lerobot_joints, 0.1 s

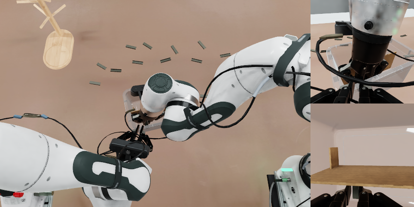R joints 49 35 19 -116 -14 157 64, 213 68 34, -3 15 -99, 21 -96 -15, 18. L joints -87 11 -11 -147 85 115 -155, 154 87 132, 87 -20 -46, -23 -97 0, 13. Camera -93 20 1037, 36 1 -93, -1 -100 -1
{"right_j1.pos": 48.6, "right_j2.pos": 34.6, "right_j3.pos": 19.4, "right_j4.pos": -116.5, "right_j5.pos": -13.6, "right_j6.pos": 156.8, "right_j7.pos": 64.5, "right_grip.pos": 21, "left_j1.pos": -86.9, "left_j2.pos": 10.9, "left_j3.pos": -10.6, "left_j4.pos": -147.2, "left_j5.pos": 85.1, "left_j6.pos": 115.1, "left_j7.pos": -154.9, "left_grip.pos": 15}

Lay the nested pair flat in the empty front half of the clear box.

{"right_j1.pos": 44.4, "right_j2.pos": 27.3, "right_j3.pos": 23.7, "right_j4.pos": -119.7, "right_j5.pos": -10.3, "right_j6.pos": 152.6, "right_j7.pos": 62.2, "right_grip.pos": 22, "left_j1.pos": -86.7, "left_j2.pos": 11.2, "left_j3.pos": -10.5, "left_j4.pos": -147.3, "left_j5.pos": 85.3, "left_j6.pos": 115.7, "left_j7.pos": -155.4, "left_grip.pos": 54}
